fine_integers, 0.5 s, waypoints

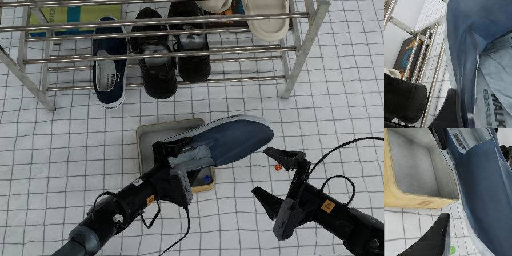R 227 -74 204, 62 72 -33, 59 -15 79, 99. L 276 75 165, 64 -67 -37, -66 -23 -72, 70. Camera 12 74 1013, 36 0 -93, -1 -100 0
22732,-7429,20356,15054,19949,17755,9937,27600,7531,16517,-17015,19193,-17457,6995

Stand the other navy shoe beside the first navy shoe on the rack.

21074,-16767,17548,25357,12447,15138,9980,28420,21122,18656,-22413,10035,-17408,5170
